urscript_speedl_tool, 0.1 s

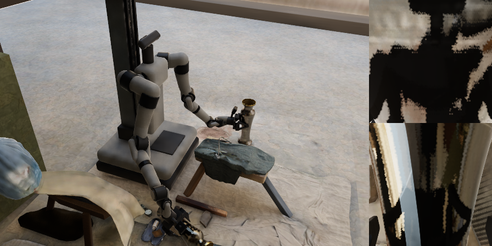R -12 1318 1022, 54 84 5, -66 46 -59, 89. L 418 1212 1775, 96 -5 -27, -27 0 -96, 75. Base. Camera 1372, 0 56 83, 100 0 0

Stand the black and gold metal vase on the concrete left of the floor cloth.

speedl(in_tool([0.014, -0.007, 0.006, 0.00, 0.00, 0.00]), a=5) # right
rq_move(118) # right
speedl(in_tool([0.080, -0.021, 0.044, 0.00, 0.22, 0.12]), a=5) # left
rq_move(0) # left
set_base([0.000, 0.000, 0.00])
